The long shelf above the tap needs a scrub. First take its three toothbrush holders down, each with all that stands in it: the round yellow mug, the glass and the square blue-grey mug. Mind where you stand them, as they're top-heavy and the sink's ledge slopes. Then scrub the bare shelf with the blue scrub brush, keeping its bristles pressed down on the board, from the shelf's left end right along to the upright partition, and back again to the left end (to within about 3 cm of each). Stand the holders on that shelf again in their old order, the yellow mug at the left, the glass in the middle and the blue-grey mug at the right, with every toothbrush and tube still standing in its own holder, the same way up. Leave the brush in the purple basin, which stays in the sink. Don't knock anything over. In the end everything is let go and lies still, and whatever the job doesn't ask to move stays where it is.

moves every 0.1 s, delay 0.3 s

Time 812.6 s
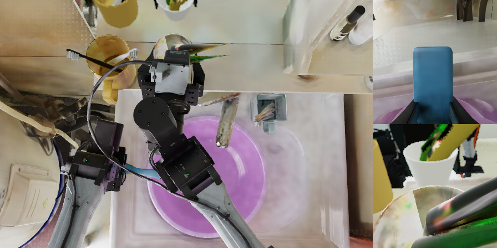C580 R494695319507524597600501492073 L455767267502600508514492599025

R502495498
R502495498
R501495498
R501496498
R501496498
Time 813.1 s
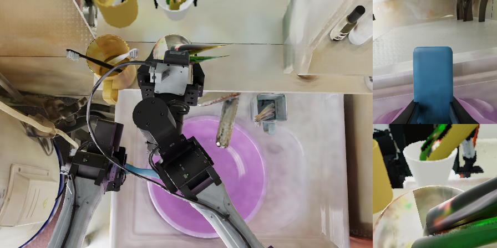C580 R493695318508524597600501492073 L455767267502600508514492599025

R501496498
R501496498
R501497498
hold
hold
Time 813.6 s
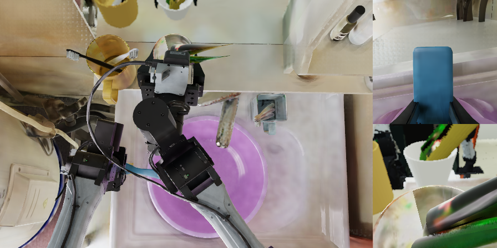C580 R494694318508524597600501492073 L455767267502600508514492599025

R499504501
R499504501
R499504501
R500504494
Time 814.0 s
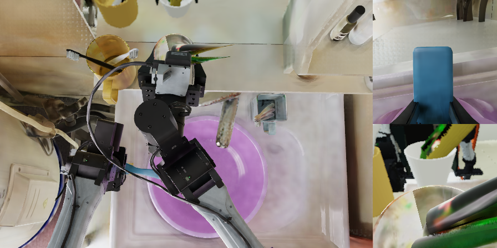C580 R494692318507523597600502492073 L455767267502600508514492599025

R500503487
R501499473500498499500
R502492463
R504487461
R506487460502499500500
R506493461
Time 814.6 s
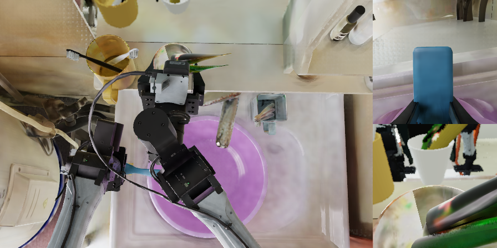C580 R494696313506525597600500493073 L455767267502600508514492599025

R506500460499499498500
R504502473
R513508479500499499500
R523515482500498499500
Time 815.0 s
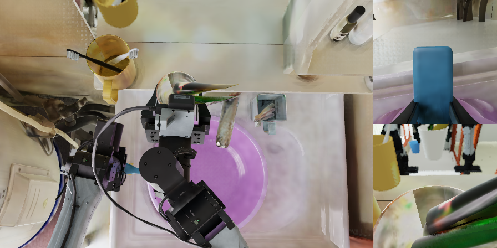C580 R495691298504523597600500496073 L455767267502600508514492599025

R529522481499497498500
R531522488499495499500
R535523497500494499500
R535528503499494498500
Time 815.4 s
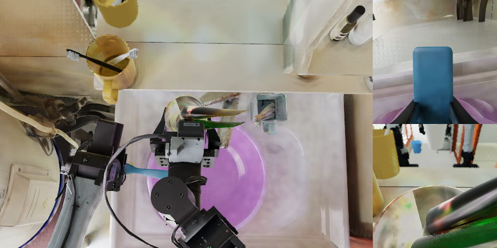C580 R500693288502522598600499498073 L455767267502600508514492599025

R521525505497494497500
R518526505497492498500
R521526505499491499500
R530529503499492499500
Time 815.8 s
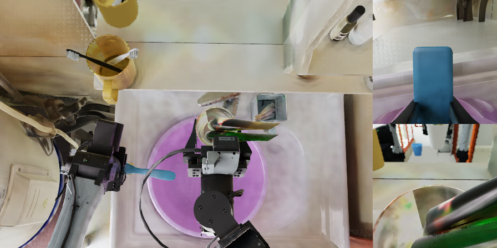C580 R513697285500519598600500500073 L455767267502600508514492599025

R521522504498493499500
R518522503498492499500
R520523503499490499500
R528529503498490499500
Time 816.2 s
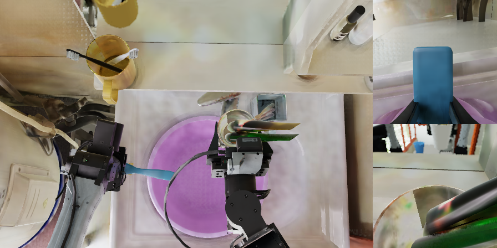C580 R524705285497520598600499503073 L455767267502600508514492599025

R520523503498492499500
R517523503498491499500
R519523502499490500500
R527527502499490500500
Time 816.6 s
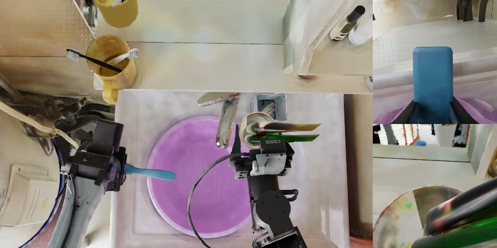C580 R535711285494520598600499506073 L455767267502600508514492599025

R519523502498491500500
R517524502498490500500
R519524501499489500500
R527528501499490500500
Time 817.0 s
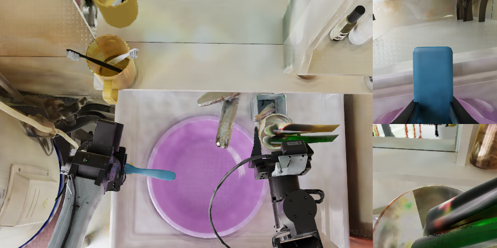C580 R545717285491519598600498510073 L455767267502600508514492599025

R518525501498490500500
R516527502497489500500
R519532503497488500500
R527539503496489500500
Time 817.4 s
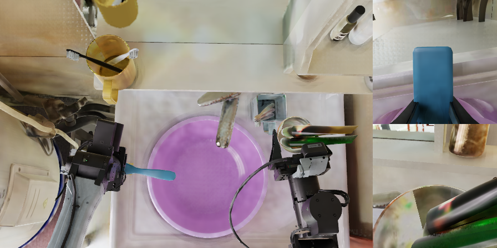C580 R555722285487517598599498513073 L455767267502600508514492599025

R518538502494490501500
R515538504495489501500
R517537507497489501500
R524543509496489501500
